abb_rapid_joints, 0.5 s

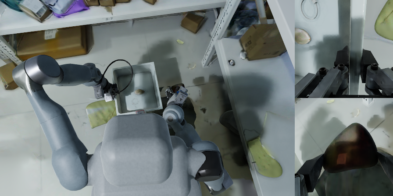R joints -75 71 7 127 64 -24 74, 412 -210 300, 65 -20 -73, -51 -83 -22, 79. L joints -49 -69 134 -95 8 -19 2, 440 128 253, 3 -33 -95, -9 94 -33, 12. Camera -40 -23 1554, 32 -1 -95, -7 -100 -1
T_ROB_R: MoveAbsJ [-75.4,71.0,7.3,126.7,64.1,-23.6,74.3], vmax, fine, tool0;
T_ROB_R: g_MoveTo 78.5;
T_ROB_L: MoveAbsJ [-48.7,-68.7,133.9,-95.1,7.9,-18.6,2.0], vmax, fine, tool0;
T_ROB_L: g_MoveTo 12.2;

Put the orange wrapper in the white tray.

T_ROB_R: MoveAbsJ [-58.5,74.6,-6.2,120.2,69.7,-31.8,75.3], vmax, fine, tool0;
T_ROB_R: g_MoveTo 38.1;
T_ROB_L: g_MoveTo 0.0;
